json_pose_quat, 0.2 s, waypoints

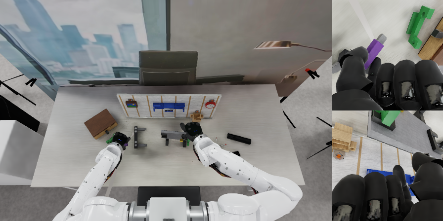R 413 -90 197, 9 57 -82, -99 10 -4, 21, tips -17 -132 191, -7 -158 190, -19 -118 105, -9 -115 98, 5 -116 88. L 387 253 69, -7 -14 -99, 99 7 -9, 13, tips -12 145 196, -9 161 188, -13 122 113, 1 121 103, 13 122 90. Camera 22 -5 1233, 45 1 -89, -2 -100 -2
{"right": {"position": [0.413, -0.090, 0.197], "rotation": [0.236, -0.643, 0.704, 0.189], "gripper": 0.021, "thumb": [-0.017, -0.132, 0.191], "index": [-0.007, -0.158, 0.190], "middle": [-0.019, -0.118, 0.105], "ring": [-0.009, -0.115, 0.098], "little": [0.005, -0.116, 0.088]}, "left": {"position": [0.387, 0.253, 0.069], "rotation": [0.020, 0.676, 0.732, -0.077], "gripper": 0.013, "thumb": [-0.012, 0.145, 0.196], "index": [-0.009, 0.161, 0.188], "middle": [-0.013, 0.122, 0.113], "ring": [0.001, 0.121, 0.103], "little": [0.013, 0.122, 0.090]}}

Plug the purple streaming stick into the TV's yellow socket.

{"right": {"position": [0.421, -0.061, 0.187], "rotation": [0.216, -0.643, 0.712, 0.180], "gripper": 0.023}, "left": {"position": [0.389, 0.267, 0.076], "rotation": [0.042, 0.692, 0.714, -0.103], "gripper": 0.000, "index": [-0.009, 0.161, 0.189]}}
